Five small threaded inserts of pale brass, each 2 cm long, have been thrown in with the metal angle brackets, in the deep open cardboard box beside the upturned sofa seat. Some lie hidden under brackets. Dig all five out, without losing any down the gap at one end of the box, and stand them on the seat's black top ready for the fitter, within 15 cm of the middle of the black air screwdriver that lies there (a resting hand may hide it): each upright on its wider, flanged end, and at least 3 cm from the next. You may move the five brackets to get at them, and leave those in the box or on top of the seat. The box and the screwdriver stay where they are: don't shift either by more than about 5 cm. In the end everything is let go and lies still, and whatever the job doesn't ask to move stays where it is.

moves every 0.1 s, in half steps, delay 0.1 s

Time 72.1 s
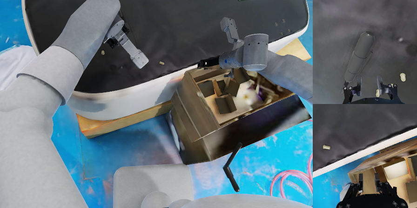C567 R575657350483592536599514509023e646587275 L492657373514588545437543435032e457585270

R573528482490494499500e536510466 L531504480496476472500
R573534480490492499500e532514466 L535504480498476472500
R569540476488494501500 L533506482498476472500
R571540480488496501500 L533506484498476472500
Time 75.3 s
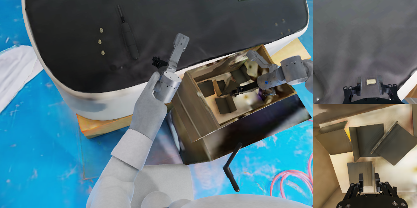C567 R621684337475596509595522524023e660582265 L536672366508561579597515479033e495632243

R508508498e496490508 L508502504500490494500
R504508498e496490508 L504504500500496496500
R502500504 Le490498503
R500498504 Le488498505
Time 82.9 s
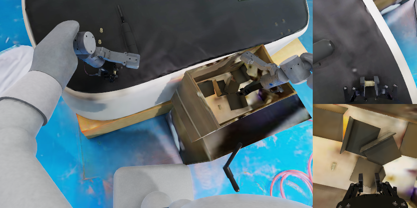C567 R629684339486598512576503565023e658572269 L488678348537591519497522402020e450591263

R483500489502474504500 L500506498500500500511
R485500491502474502505 L500502498500500502508
R485502489502474504505 L498498498
R483502489502474504500 L500484494500500500500
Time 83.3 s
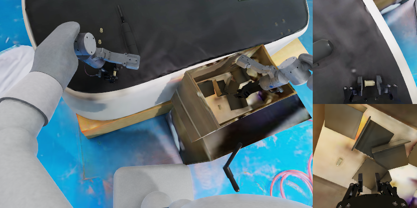C567 R625684337481598511561504579026e658571269 L488679348536591519497522402030e450591262

R485504487502474504500 L500470492500498498500
R483504489502472504500 L502470492504488492500
R483506489502472502500 L502476494507480486500
R485506489502474502500 L499490490509474483500
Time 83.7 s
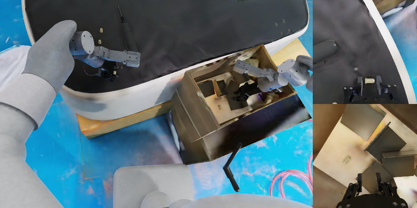C567 R622685335476597508544504589028e657571270 L488674347539589524504524403030e446590259

R485504489502474504500 L499496490509470481500
R485506489502474504500 L499500490509470479500e473526445
R487506489502474504500 L498502492509470481500e477526447
R487508487500474504500e498512500 L500502492509470479500
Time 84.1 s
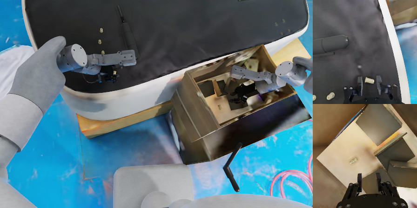C567 R618686332472596504526503596028e656571271 L488672347544581539528529409030e439593249

R487510485500474502500e498514500 L500502492511470481500
R483512483502474504500 L498504494511470481500
R483510483502474504500 L500506492511472481500
R487510485500474504500 L498506494511470481500
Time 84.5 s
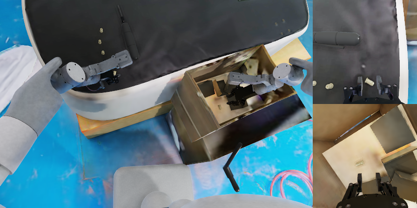C567 R615687330469595500507502600028e656573271 L488671347544570556551532420030e436597240

R487510485500474504500 L500504494511470481500
R487512485500474502500 L502504496511472481500
R487510485500476502500 L502506496509474483500
R491508490500484502500 L500506494505484490500
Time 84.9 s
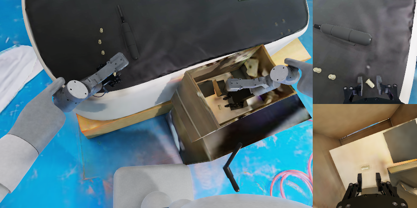C567 R612689327466594495488501599028e654574273 L488671347539559571571530437030e435600233

R495506490500486502500 L502504496506486492500
R493508488502484502500e500510498 L500502500507480490500
R491508488502484502500e500512498 L506504498507480488500
R493506490500490502500 L506504496509478485500
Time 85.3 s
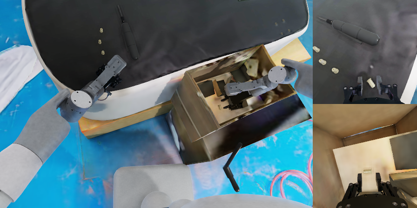C567 R610690325466594492476500597028e653575273 L487671347532552579581528449030e436604229

R500504494 L504502498513472483500
L504506496513470481500
L506508496513472481500
L502508498513472481500
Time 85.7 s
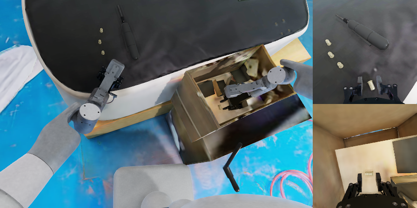C567 R610690324465593491473499596028e653575273 L487671348520540589593522469030e439609226

L500508498513470483500e539550480
L498510498513470483500e543552481
L500512496513470481500
L500510496508482492500
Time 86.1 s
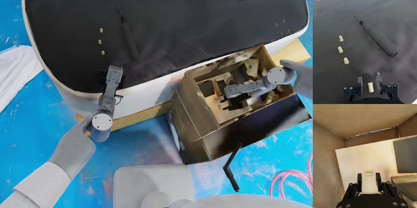C567 R610690324465593491473500596028e653576273 L486671348504528596599511492030e446618223

L504506498
hold
hold
hold
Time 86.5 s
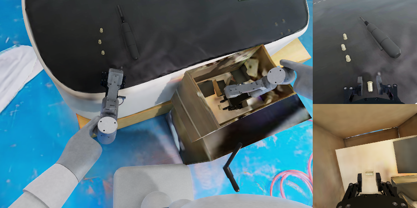C567 R610690324465593491473500596028e653576273 L487672347500526597600509497030e449621223

R502518504500502500500 L498516502
R506536508 L500530506
R502542504 L502532506
R496538498 L504526506
R494528498 L502518504
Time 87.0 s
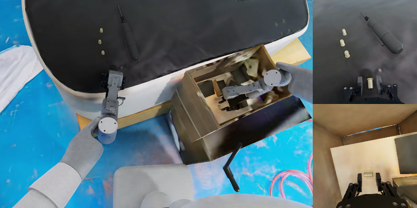C567 R611696325465593491474499597028e650579274 L486677348500526597600509498030e451622224

R496522498 L502514504
R498512500500502500472 L502508502500500500471
R498506500498502500472 L502508500498500500471
R500502502500502500481 L504508498498502498483
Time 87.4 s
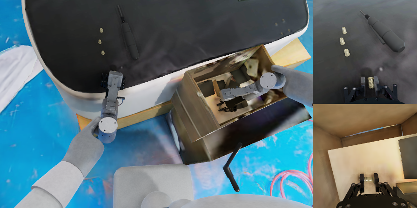C567 R610700325465593491474500597019e649582275 L486678349499526597600509498014e452623225

R500500502500500500481 L502506500498502498491
R502480502500500500481 L504486494498500500491
R504460504 L505466490498500500491
R508448508 L505452488
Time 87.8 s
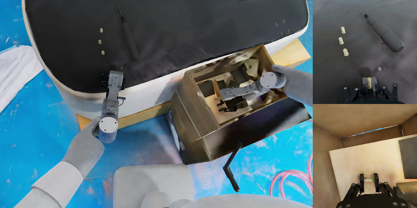C567 R610698324465593490474501597019e649581275 L487677348500527596600509498010e451623224

R510448507 L501450490
R508468506 L502470494
R504486506 L500488498
R502496502
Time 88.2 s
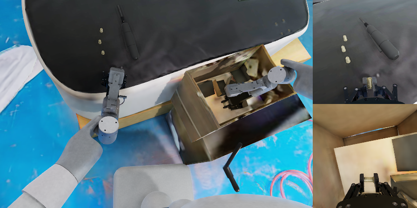C567 R611691325465593491474500597019e652576273 L488670347500527596600509497011e448620222

R502498502
R504498502
R504498502
hold
hold
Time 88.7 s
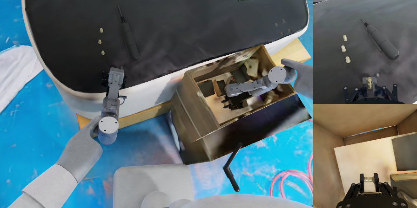C567 R611690325465593491474500597019e653576273 L487669347500527596600509497011e447620222

hold
R483482511502506500490 L500500504495510510491
R465464520502512500490 L500500506487518521491
R451450525504514502490 L499494510486522527491
R453450525504514502490 L503492510486524527491
R451450525504514502490 L503492510486522527491
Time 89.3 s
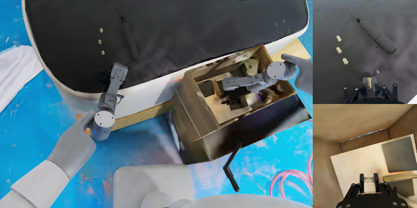C567 R605684328466594495483499599019e653573273 L487670347507537593596522484011e443615224

R451452527504514502490 L503492510488522527491
R449452527504514502490 L503494510487522525491
R449454525504514502490 L501496510488522527491
R447454525504512502490 L501494512488522527491
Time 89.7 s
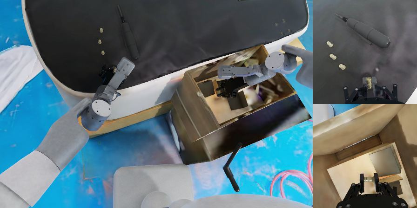C567 R597675333465594501495497600019e653569274 L487670349513548587586537466011e440609229

R447456525504514500490 L501494512488520527491
R445458527504514500490e490500509 L499494512490520529491
R443458525504514502490e488502509 L501496510490522529491
R443466521504516502490 L497496510490522529491
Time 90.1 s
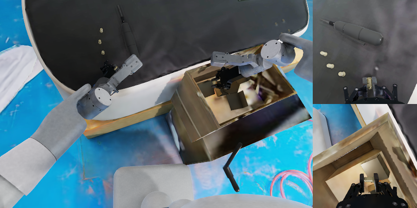C567 R587666339466594508506494600019e651567276 L488670350515559579571549450011e438605234

R443470521504516502490 L497496512490520529491
R439468528504516502490 L497496512490520529491
R439472528502516500490 L501496512490522527491
R437476528502516500490 L499496514492522527491
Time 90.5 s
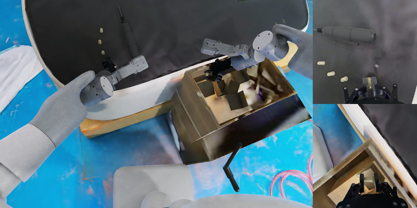C567 R577660344468594514519492598019e647567279 L487670352514568572551557436011e438600241

R436482528504516502490 L499496514492522529491
R435492526504518502490 L501496512490522529491
R435500526502518502490 L501494512492520529491
R435508524500518502490 L501496514492520529491e514484535
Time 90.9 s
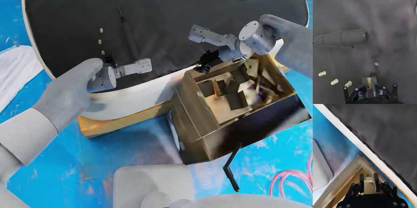C567 R565656351470593521533489594019e639569283 L487670353510576564528560425011e439595248

R435514524500518502490 L501498512490522529491
R437522522502516502490 L501496512492522529491
R437528520502516500490 L501494514492522529491
R441536517500516500490 L501496512492522529491
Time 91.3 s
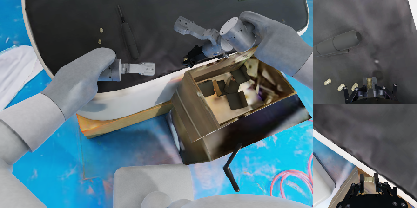C567 R554658358473592528545487588019e628575287 L487670355503582558503558418011e443591255

R439540516500516502490 L499496512494522528491
R445546513500516502490 L499498510492522531491
R447550511498514502490 L501496512492520531491
R454550509498510502490 L501494514494520530491
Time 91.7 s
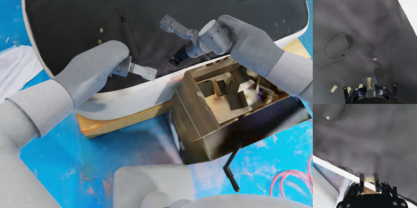C567 R544666363476592532556486582019e616583289 L486669357494585553479551416010e447586262

R460546508500508502490 L499496512494522530491
R474540505 L499498510494522530491
R482536503 L499496510494522530491
R492534502 L499496510496522530491
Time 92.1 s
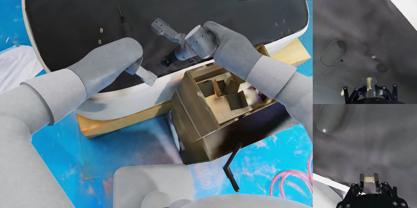C567 R538673365477592533560486579019e606587288 L486669358484585550456540419010e452582268

R494532500 L499496512496520530491
R496524500 L498498508496520530491
R496518498 L499494510496522530491
R496510498500502502514 L497496510496522532491
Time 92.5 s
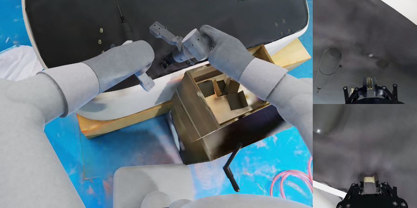C567 R537678366477592533560486579019e602589288 L486669360474582551437525427010e458579273

R496506496498502502510 L497494512498520532491
R496502494498500502508 L499504510500518526491
R498498496 L497512510499514520491e521510509
R500482494 L495528510499508512491
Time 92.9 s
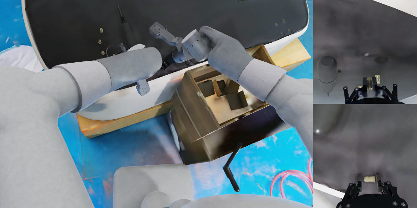C567 R537679366477592533560487579028e602590288 L485669362465577554424511436010e463578276

R502464492 L496540508500502506491
R502452492 L498530506
R502450492 L498518502
R500468496 L498504502500502500519
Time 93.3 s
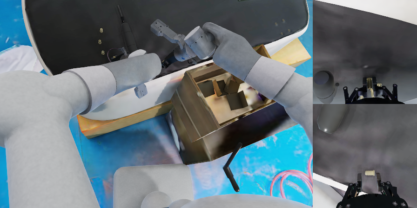C567 R538672364477592533560487579028e606588288 L485675363464575555422508438010e467582276

R498488500 L500500502500502500519
L498498502500500502515
L498494502
L500480498
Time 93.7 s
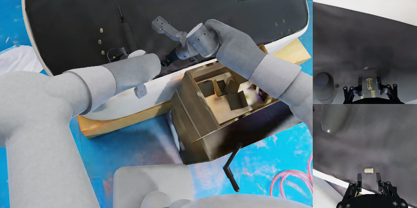C567 R538670364477592533560487579028e608586289 L485675363464576555422508438028e467582276

L502470496
Re498488504 L500470496
Re498486504 L500476496
R502496504 L500478498
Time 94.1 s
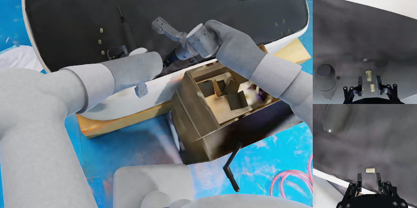C567 R538670363476592532560488579028e608586289 L485671362464575555422507438028e465579276

L500480498
L500482498
L500484498
L500482498
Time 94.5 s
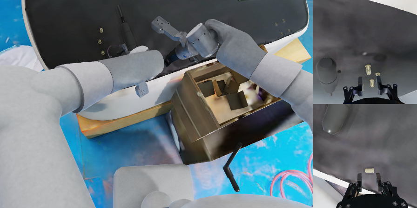C567 R538670363477592533560487579028e608585289 L486668362464575555422507438028e464577276

L500486498
L500492500
hold
hold
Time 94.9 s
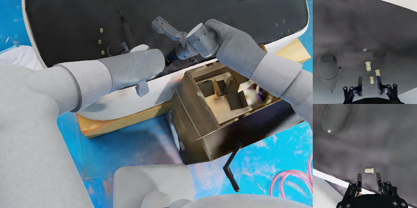C567 R538670363477592533560487579028e610585289 L486666361464575555422507438028e463576276

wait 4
R524488495502506504500 L514494497499492486500
R548476491504510508500 L528488494498484472500
R565476488505514510500 L532484496498484468500
R565476488505514510500 L534488496498484470500
R563478486505514510500 L534490496498482470500
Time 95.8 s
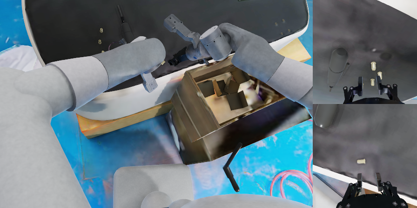C567 R546664362474589538566487574028e622585287 L491663360472582550431520430028e461576275

R563476488505514510500 L536494496498484468500
R563478486505514512500 L532496498498484468500
R563476488507514512500 L532498498498482468500
R565478488505514510500 L532498500500482470500
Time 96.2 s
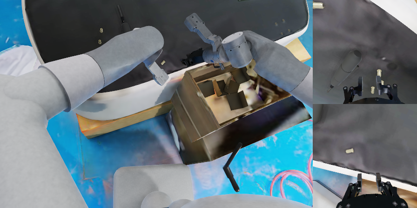C567 R558658360472585545574490566028e638586281 L498662359486588546447532422028e458578273

R565478488505514510500 L528500500500482470500
R563476488507514510500 L530504498498482468500
R563476486506514508500 L532504500498482468500
R563476488504514508500 L530506502500482470500
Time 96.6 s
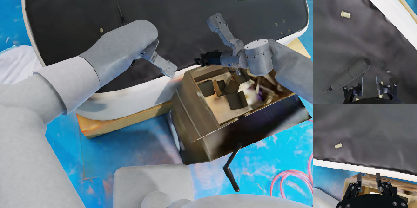C567 R570652358470580552581492558028e650586273 L505661359500590544466542416028e457582271

R563476488505514510500 L528508502500482470500
R565476488507514510500 L528510502500482468500
R565478488507514510500 L526510502500482468500
R542490492502510506500 L524512503500482470500
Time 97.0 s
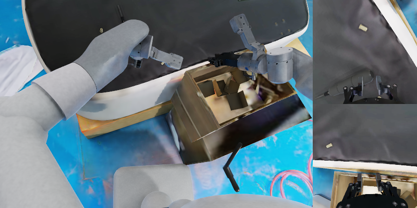C567 R582646356470575558587496550028e659584264 L512662360515588546488548413028e455587268

R518500495 L524512505500482470500
L526514504500482468500
L524516505500482468500
L524516503500482470500
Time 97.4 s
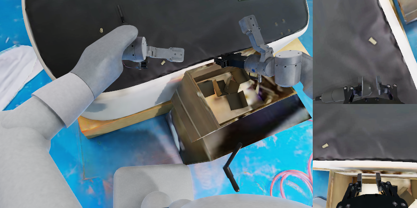C567 R586645356471575560588497547028e662583261 L518663361529582549510548413028e455594265

L524516503502482470500
L524516505502482470500
L526518502502484468500
L528516504504484468500
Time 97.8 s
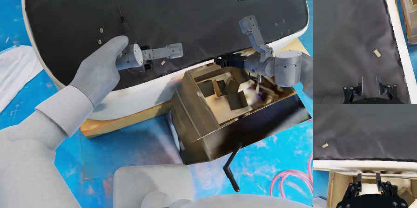C567 R586646356471575560588497547028e662583261 L523665362540573555532545417028e455602260

L526520502502482470500
L528520502502482470500
L528518502504482470500
L526518502506482470500
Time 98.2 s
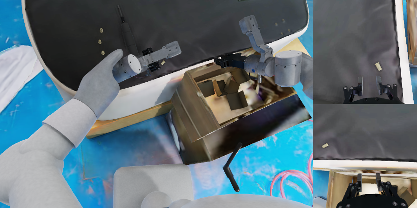C567 R586646356471575560588497547028e662583261 L529667364548561563551538423028e458610256

L526518502506482470500
L524520503504484472500
L522518501505486476500e531538476
L516514501505488482500e529532478
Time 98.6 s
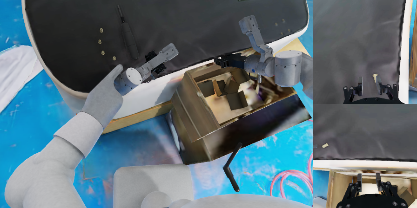C567 R586646356471575560588497547028e662583261 L534669365552547572567530432028e462617251

L510512497501494490500
L508508500501494490500
L512506503503492488500
L516512501503490486500
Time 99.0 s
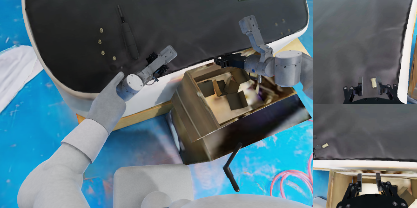C567 R586646356471575560588497547028e662583261 L536670366552540576573525437028e466622248

L514510501505490484500
L508510500501494490500
L502510498
hold
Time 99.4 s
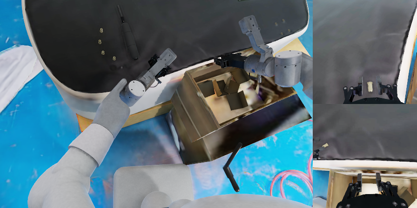C567 R586646356471575560588497547028e662583261 L538671366551534579578520441028e470624247

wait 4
L500516502
L500530506502498500500
L502532506
L502528504
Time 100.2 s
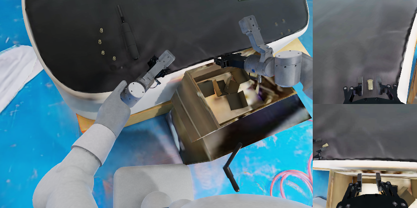C567 R586646356471575560588497547028e662583261 L538675367550534580579520442028e472625247

L500518504
L502514502
L502508502500500502473
L502508500498500502473
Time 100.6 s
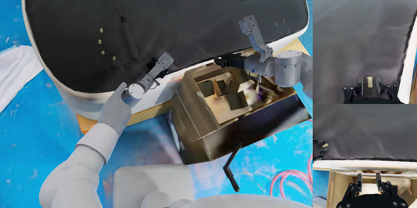C567 R586646356471575560588497547028e662583261 L538679368550533580579520443022e474625249

L502506498498500502484
L502504498500502500491
L504484494500502500491
L505466488498500502491
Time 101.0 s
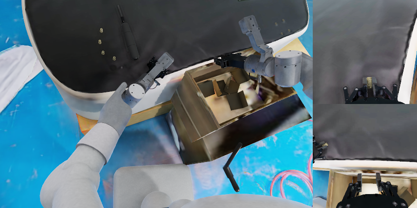C567 R586646356471575560588497547028e662583261 L538679368550534580579520442010e474625248

L503450488
L503448488
L502470494
L500490498
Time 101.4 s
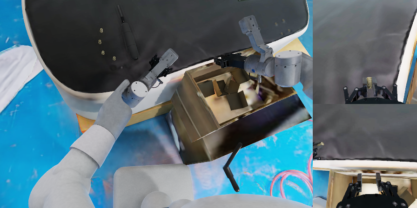C567 R586646356471575560588497547028e662583261 L539670365549535580579520443010e469625246

hold
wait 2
L496500502499510512491
L496500502497518524491
L492494508498520530491
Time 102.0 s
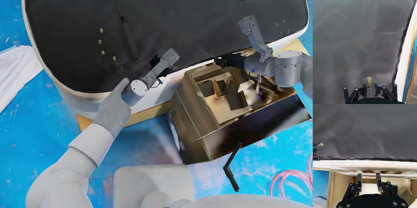C567 R586646356471575560588497547028e662583261 L539671365551539577576523439010e468623247

L494494506498522530491
L494492508500522532491
L492496508500520532491
L492496508498520530491
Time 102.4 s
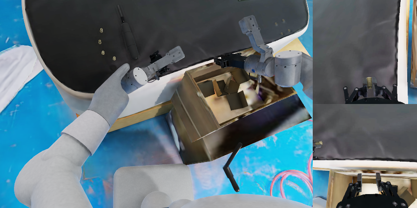C567 R586646356471575560588497547028e662583261 L538670366552551569559537428010e465617254

L490498509498520532491
L491496511502520532491
L492496508502520532491
L494496506500520530491
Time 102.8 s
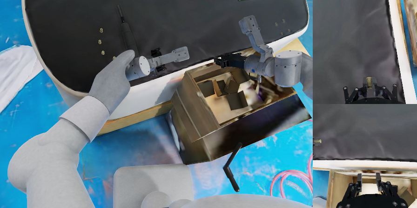C567 R586646356471575560588497547028e662583261 L536670367548563561538548421010e465610261

L494494508502522530491
L493496510502522532491
L494496508502520532491
L497494510502520530491
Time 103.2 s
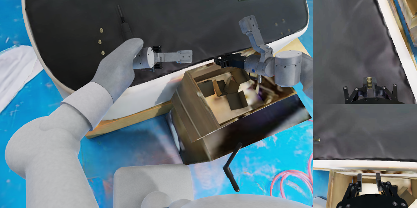C567 R586646356471575560588497547028e662583261 L534670368541573554514554417010e466603267

L492498508502522530491
L493496510504522532491
L492496508504520532491
L494496508504520530491
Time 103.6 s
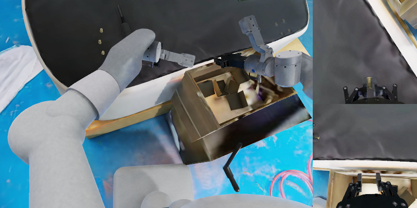C567 R586646356471575560588497547028e662583261 L533670369532581550489555417010e470597272

L493496510502522530491
L493496510502522532491
L491494511504520532491
L490496509504520530491
